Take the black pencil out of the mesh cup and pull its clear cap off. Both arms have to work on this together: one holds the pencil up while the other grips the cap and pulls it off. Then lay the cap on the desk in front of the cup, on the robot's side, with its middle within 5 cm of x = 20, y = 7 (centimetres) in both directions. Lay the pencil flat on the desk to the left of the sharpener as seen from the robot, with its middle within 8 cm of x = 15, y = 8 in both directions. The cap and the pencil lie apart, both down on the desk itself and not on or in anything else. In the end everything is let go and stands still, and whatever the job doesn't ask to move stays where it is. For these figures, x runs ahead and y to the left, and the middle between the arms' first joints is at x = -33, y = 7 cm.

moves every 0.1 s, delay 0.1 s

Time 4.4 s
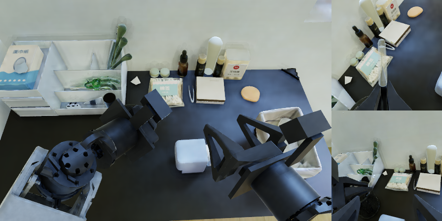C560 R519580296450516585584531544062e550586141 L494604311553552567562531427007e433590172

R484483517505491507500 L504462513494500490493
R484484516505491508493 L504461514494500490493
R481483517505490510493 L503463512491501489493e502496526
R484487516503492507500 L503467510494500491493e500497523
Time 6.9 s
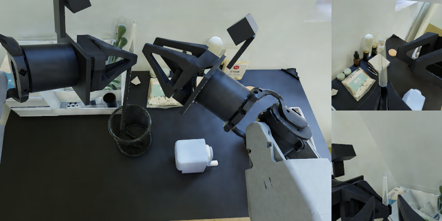C560 R488562316419478554540546579026e546590179 L486571316577540549560478423007e436588188

R486491512
R491493510
R496497506501500500476
R499499504501500500476
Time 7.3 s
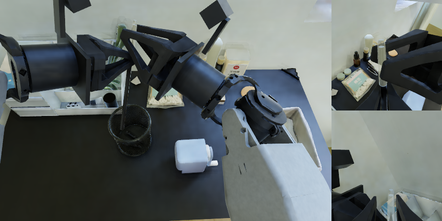C560 R484560320420477555541546579011e542589183 L486571316577540549560478423007e436588188

R500498501501499500489
R499498500501499500492
R499498499501499500492
R499497499501500500492
R500494501
R501492503
R503487506
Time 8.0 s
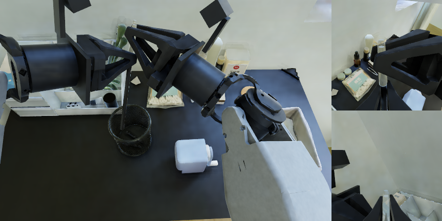C560 R484560320419477555541545579009e542589184 L486571316577540550560478423007e436588188

R504481508
R505475510
R506471512 L502500498
R506476510 L502504497
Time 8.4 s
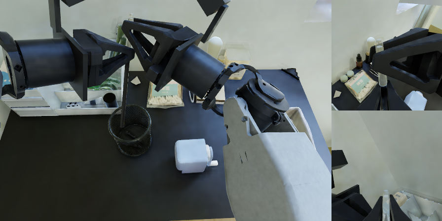C560 R483557321417480553540546579009e542589187 L485568317577538551561480423007e436588188

R506480508502502501492 L502507496
R504487505 L502507495
L501501499
R499503500 L497497503
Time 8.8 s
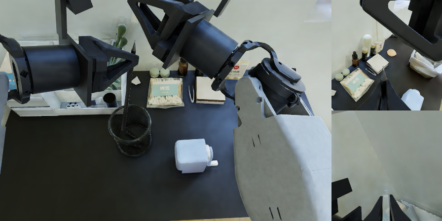C560 R486549324419477554541544580009e542588190 L488571315578540548559478422006e436588187

R500503500 L498498503
R501503500 L498499502
hold
hold
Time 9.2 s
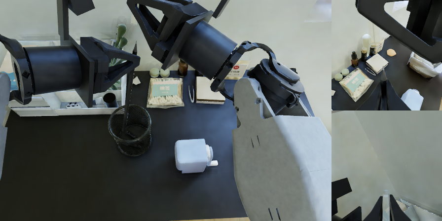C560 R486550324419477554541545580009e542588190 L488571315578540548559478423006e436588187

hold
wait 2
R497508494500500496492 L487500493501493503494
R494516489500500491492 L473501487501486506494
R494515490500500493492 L479501486501490504494
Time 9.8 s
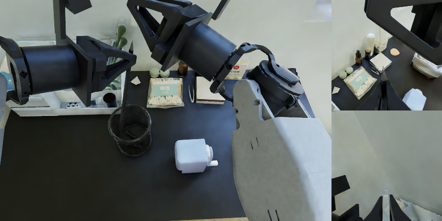C560 R484551322418479554542542580009e543589188 L482571313571543556567481429006e437588184

R497523487498501490492 L482502486501491503494
R493529482498501486492 L479499488502489505494
R494524481499500487492 L480498487502490504494
R492524480499499487492 L478506484500490505494
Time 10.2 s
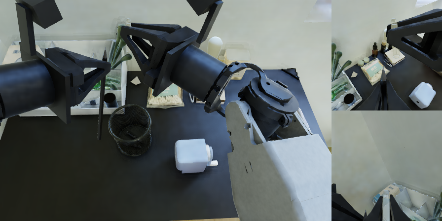C560 R481561316417494555549537579009e548589183 L475569309561544566577487437006e438590174

R493526481500500485492 L472508485500489508494
R493522482500500487492 L476505486500491508494e494501478
R494524482499500487492 L477506487500493509494
R492527480499501485492 L471509489500493513494
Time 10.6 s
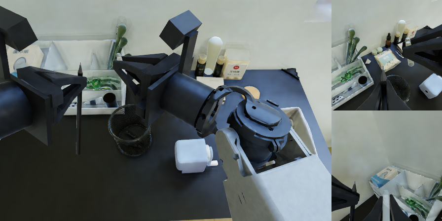C560 R479571310418509556557527578009e553589177 L465573304547550573586495449006e437590166

R492522481499500487492 L474508490500495512494
R493524481499500487492 L477509491499498511494
R492527480500500485492 L479510493498499512494
R493522482500500487492 L483507494498499510494e508500495
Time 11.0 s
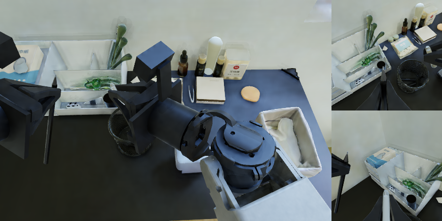C560 R475581303422526557561515577009e557589173 L456576301534558574587510452006e433590163

R493524482499500487492 L485506496499499508494
R493527483499500485492 L487507496498501508494
R494522485499500487492 L487507496498501508494e500500499
R494524486499500487492 L488505498499500508494e502500499
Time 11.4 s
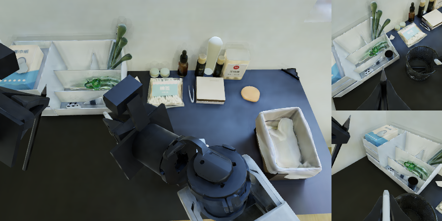C560 R472591296428541556563505577009e561588170 L450578299527564572585519452006e433590162

R494529487500501485492 L490504498499500507494
R496524490500500488492 L493504498499501505494
R495525493499500488492 L492503498499501505494e508500498
R497532496499500484492 L491503498499500505494e516499498
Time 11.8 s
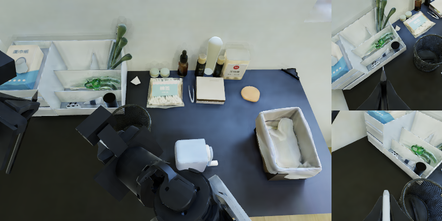C560 R469601290436552557563494577009e562588170 L446580298522568570583525450006e433590162

R500527500500501487492 L497501499
R498524504500500488492 L498502498500501502494
R499530507500501486492 L494504498499501505494e510499497
R501529511500501486492 L492505497499500506494e514499498
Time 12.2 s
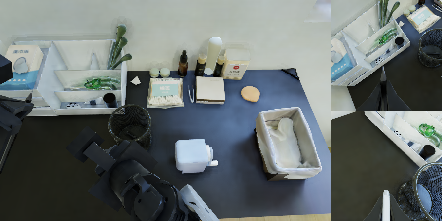C560 R469614290450564558562481576009e562588172 L444581298518569570582529450006e436590162

R499524509499500489492 L496504498499500503494
R499518507500500492492 L496504497499501503494
R499514507501500494492 L492504498499501505494e508499498
R500511506501500496492 L493503499500500504494e515499498
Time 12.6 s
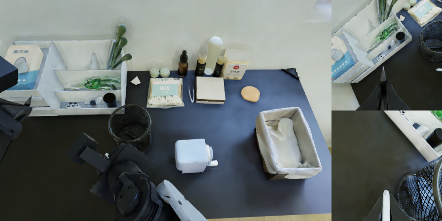C560 R469623292458570558559473576009e560588176 L442582297515571569579533449006e439590162

R500511504e492502500
R501507504e491502497 L505502498
R497506502 L502502498
R500508501 Le512499499
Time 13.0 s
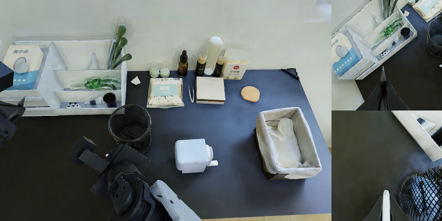C560 R468627293459571557558472576009e558588177 L441582297514571570580533451006e442590162

R501509501 Le514498500
R502508501 L503500500
R502508501
R502504501500500500514 L498500500
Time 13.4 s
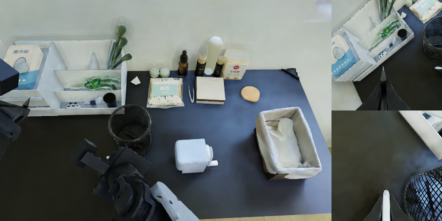C560 R468630293459571557558472577009e557589176 L442582297515571569580533450006e445589162

R501500501500500500514e493501497 L498500500
R501499501500500500512e494501497
hold
hold
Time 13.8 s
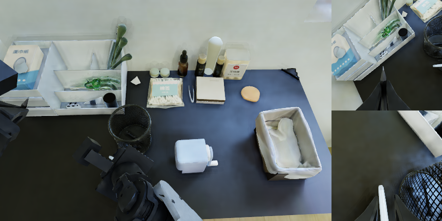C560 R470630294460571558559471576020e556589175 L442582297515571569580533450006e445589162

hold
hold
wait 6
R501488497501503503500
R502476493502505506500
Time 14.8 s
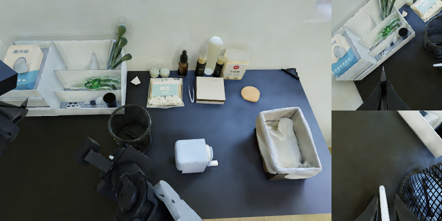C560 R470630294460571558559472576020e555589173 L442582297514571569580533450006e445589162

R503468488503507509500 L505505497498501502494
R505466487503508509500 L510511495497503503494
R507469488503508509500 L510514494497503504494
R510471490504508510500 L515521490495504506494e500500492
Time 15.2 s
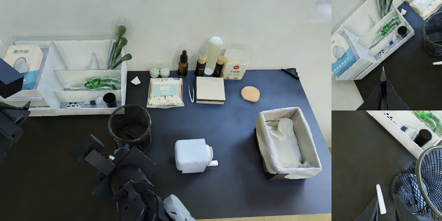C560 R472616290458563565570476568020e554589164 L444583296514572568578535447006e445589161

R515472492504508511500e485498465 L518528487493505508494e501499492
R516478493503508509500e485498470 L520527488493505506494
R519482493502507508500 L518525489494505506494
R526483495503506508500 L517525490494505508494
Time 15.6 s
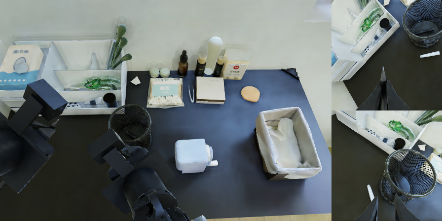C560 R479606289458554573579482559020e551588153 L452593292511579561571536439006e445589158

R530484495503506508500 L516526489493506508494e503499495
R536489497502507506508 L518527488493506507494e508499495
R535493496501505506508 L521525489494506507494
R522498497501503503505e503497488 L514517493496503504494e493501499
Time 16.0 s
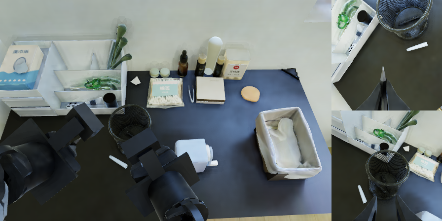C560 R491600289458547578585490552027e551587146 L458602288507585553562538431006e445589157

R523497498501503502500 L514517493496504504494
R528495499502503504505 L513520492495505506494
R518496497501502503505e504497491 L508515495496504505494e490501503
R525498498501503502500 L514515494496505504494e499500502
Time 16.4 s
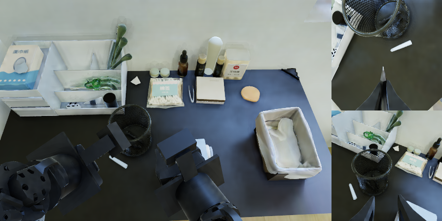C560 R502598290460543581588492548030e553586142 L465609284505589546555536424006e443589157

R515498499e503498494 L508509498498503503494e492501504
R520496497501502503500 L512512496497504504494
R516498499e502498495 L507509498498503503494e491501506
R523497499501503503500 L513514496497506505494e495501507
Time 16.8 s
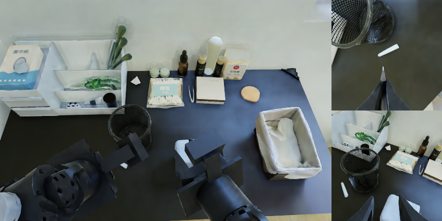C560 R509597290460541582589495546031e555585140 L470613283504590543549535420006e441590158

R528495499501503504500 L522519493495509506494
R525496497501502504500 L521519494495509506494
R529497499501503501507 L522517495495510505494
R526497500501502502507 L522517496495511506494
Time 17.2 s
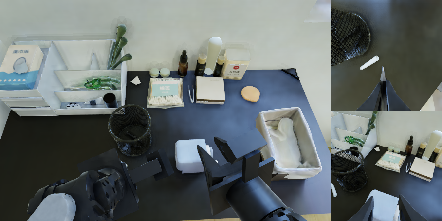C560 R519595290462538584591498542033e557584137 L479619279503593536537532413006e440590161

R524496500500501502507 L520516498495510505494
R524497501 L517513499496509504494
R518497501 L515511498497508503494
R515498500 L513510498498506503494
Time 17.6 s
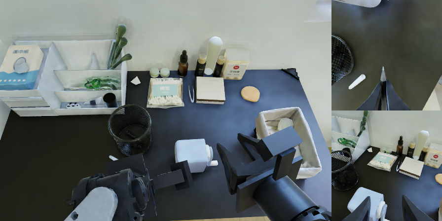C560 R527594291461537585591500542039e560583137 L487624278503595530524528407006e441590165

R512499500 L507510499499504502494
R511499500 L505510501499503502494
R507500500500500500504e503499500 L502507501e492501507
R506500500 L501506501
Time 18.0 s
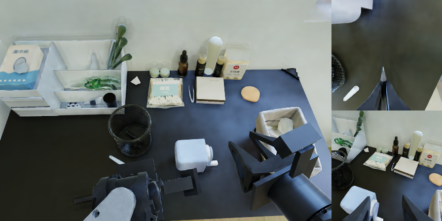C560 R531593291461537585591500542040e562583137 L489628278501596527518527405006e440590166

R506500499 L499506502
R505500500e503499499 L498505502e497500501
R506500500 L498507500e501500498
R506500500 L498508500
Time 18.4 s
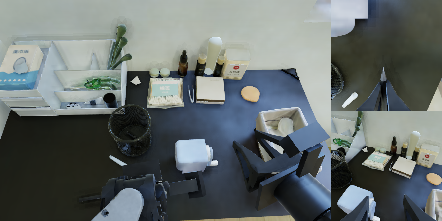C560 R532593291461537584591500542042e563583138 L490629278502596528517528405006e440590167

R508500500 L499509500
R506500500e502499500 L501507498e496500501
R505501500 L502507498
R504501500 L499505500500500500516
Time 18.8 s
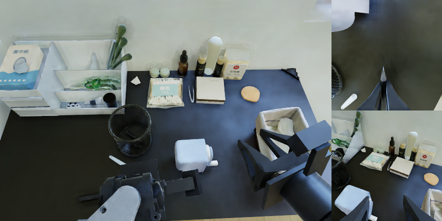C560 R534592292461537584591500542042e564582138 L489631279502596528518528406006e440590167

R503501500 L498503500500500500516
L498502500500500500514e504500497
L499501500e504500497
L501502498
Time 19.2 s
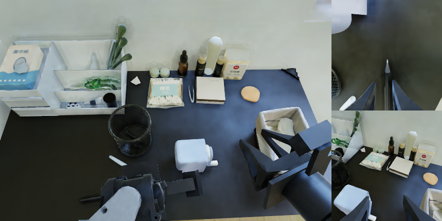C560 R535592292461537585591500542042e564582138 L489632279501596528518528406021e440590167

L501501499
hold
L499491500
L498481500
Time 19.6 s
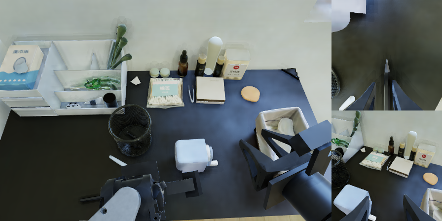C560 R535592292461537584591500542042e564582138 L489632278501596528518527405021e440590167

L493467503504499502508
L488458507509499504508
L485454509512498505516e494501497
L483456509513498506512e493501497
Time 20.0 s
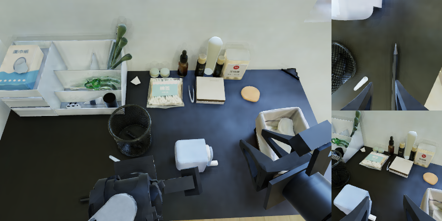C560 R535592292461537584591500542042e564582138 L485617280496593536517536408032e438590167

L487464506511499505513
L490474503508499504507
L492487502504499502500
L496496501
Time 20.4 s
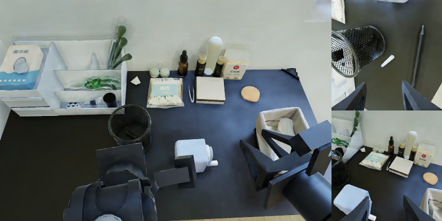C560 R535592292461537584591500542042e564582138 L481605282490587548517549414044e436590166

hold
hold
hold
hold
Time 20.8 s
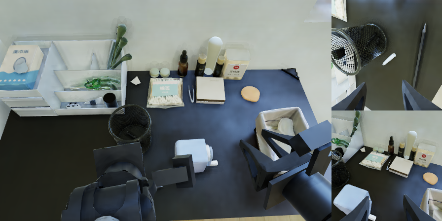C560 R535592292461537584591500542042e564582138 L481606282490588547517548414044e436590166

hold
hold
hold
hold
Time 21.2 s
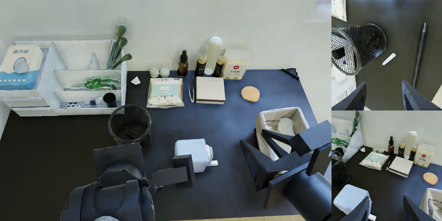C560 R535592292461537584591500542042e564582138 L481606282490588547517548414044e435590166

hold
hold
hold
hold
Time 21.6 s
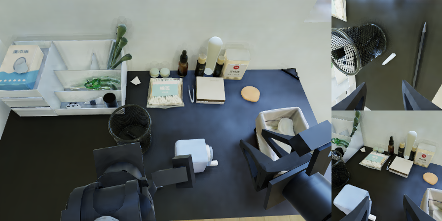C560 R535592292461537584591500542042e564582138 L481606282490588547517548414044e435590166

hold
hold
hold
hold
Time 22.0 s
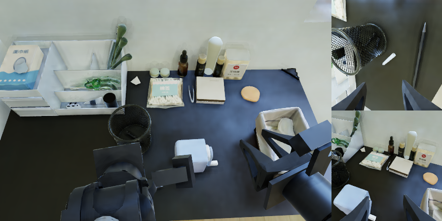C560 R535592292461537584591500542042e564582138 L481606282490588547517548414044e435590166

done
